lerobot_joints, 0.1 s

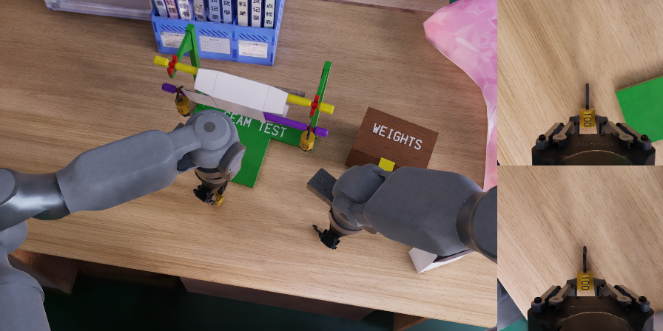R joints 50 81 -123 99 115 -33 -4, 432 -110 20, 2 3 -100, 87 -50 1, 23. L joints 1 -49 51 -93 -164 -30 -84, 470 149 20, 1 3 -100, 91 -41 0, 23. Camera 92 -6 1163, 38 8 -92, 21 -98 0
{"right_j1.pos": 49.7, "right_j2.pos": 80.5, "right_j3.pos": -123.4, "right_j4.pos": 98.5, "right_j5.pos": 115.4, "right_j6.pos": -32.8, "right_j7.pos": -4.4, "right_grip.pos": 22, "left_j1.pos": 1.0, "left_j2.pos": -48.9, "left_j3.pos": 51.4, "left_j4.pos": -92.7, "left_j5.pos": -163.8, "left_j6.pos": -29.6, "left_j7.pos": -84.2, "left_grip.pos": 23}

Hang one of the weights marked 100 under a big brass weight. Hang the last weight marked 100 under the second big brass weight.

{"right_j1.pos": 50.3, "right_j2.pos": 80.4, "right_j3.pos": -123.3, "right_j4.pos": 98.9, "right_j5.pos": 115.5, "right_j6.pos": -33.1, "right_j7.pos": -4.6, "right_grip.pos": 14, "left_j1.pos": 0.6, "left_j2.pos": -48.7, "left_j3.pos": 51.2, "left_j4.pos": -93.0, "left_j5.pos": -163.9, "left_j6.pos": -29.7, "left_j7.pos": -84.8, "left_grip.pos": 14}
